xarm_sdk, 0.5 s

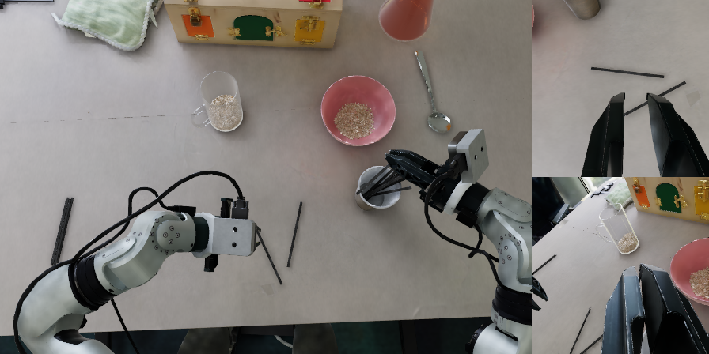R 345 -167 215, 55 79 -28, 66 -62 -44, 2. L 238 30 127, 8 -71 -70, -99 2 -14, 16. Camera 158 2 860, 23 2 -97, 4 -100 -1
right.set_servo_cartesian([345.3, -167.4, 215.0, -122.9, -58.8, -6.1])
right.set_gripper_position(21)
left.set_servo_cartesian([237.7, 29.7, 127.2, -168.8, -44.5, -99.1])
left.set_gripper_position(167)

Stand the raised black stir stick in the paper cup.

right.set_servo_cartesian([348.3, -194.9, 212.9, -133.4, -65.9, -0.4])
right.set_gripper_position(0)
left.set_servo_cartesian([229.6, 20.8, 99.3, -168.7, -29.0, -117.1])
left.set_gripper_position(177)
